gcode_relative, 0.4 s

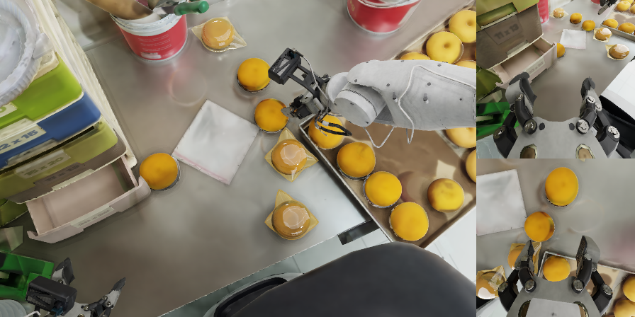R 519 -271 87, 50 22 -84, 45 -89 4, 88. L 329 247 178, 68 -62 -40, -67 -74 -1, 91. Camera 197 23 1001, 26 -12 -96, -42 -91 0

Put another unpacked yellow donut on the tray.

T1 G91 G1 X55.6 Y19.8 Z-0.4 A-0.6 B1.2 C-0.9 S88.8
T2 G91 G1 X0.0 Y0.0 Z0.0 A0.0 B0.0 C0.0 S91.0
